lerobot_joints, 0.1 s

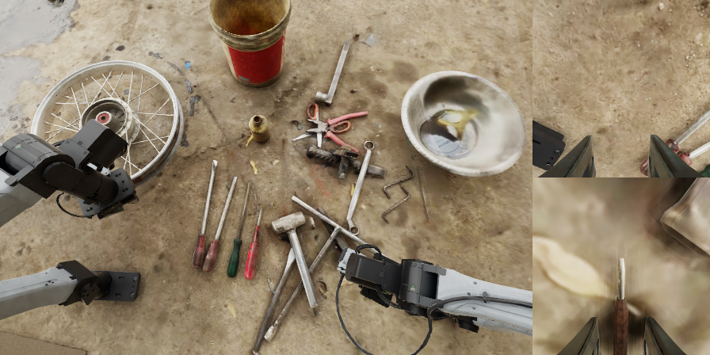R joints 75 80 33 -43 0 10, 48 -258 2, 0 0 -100, 91 -42 0, 29. L joints -28 79 68 -80 0 -63, 193 336 143, -2 0 -100, 57 -82 -1, 35. Camera 72 -3 722, 32 3 -95, 4 -100 -2
{"right_j1.pos": 75.4, "right_j2.pos": 80.4, "right_j3.pos": 33.4, "right_j4.pos": -42.8, "right_j5.pos": 0.0, "right_j6.pos": 10.1, "right_grip.pos": 30, "left_j1.pos": -28.2, "left_j2.pos": 79.4, "left_j3.pos": 68.2, "left_j4.pos": -79.9, "left_j5.pos": 0.2, "left_j6.pos": -63.1, "left_grip.pos": 36}

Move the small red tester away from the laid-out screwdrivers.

{"right_j1.pos": 75.5, "right_j2.pos": 81.4, "right_j3.pos": 33.8, "right_j4.pos": -43.3, "right_j5.pos": 0.3, "right_j6.pos": 10.2, "right_grip.pos": 1, "left_j1.pos": -28.2, "left_j2.pos": 79.4, "left_j3.pos": 68.2, "left_j4.pos": -79.9, "left_j5.pos": 0.2, "left_j6.pos": -63.1, "left_grip.pos": 36}
